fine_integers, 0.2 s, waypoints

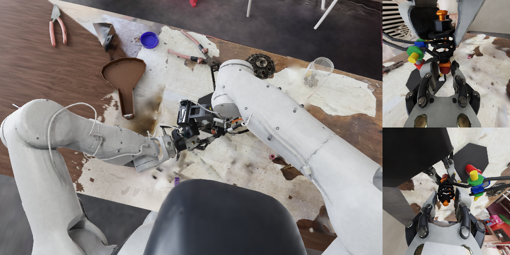R 411 -5 200, 4 3 -100, 99 9 4, 42. L 412 0 135, 55 -84 -3, -84 -55 -5, 27. Camera 159 27 868, 31 7 -95, 22 -98 0
41105,-501,19967,21098,23178,771,4200,41203,38,13519,16364,-9406,16396,2748

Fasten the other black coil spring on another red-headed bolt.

41003,-383,19971,25803,18006,722,0,41204,39,13518,16365,-9407,16396,0
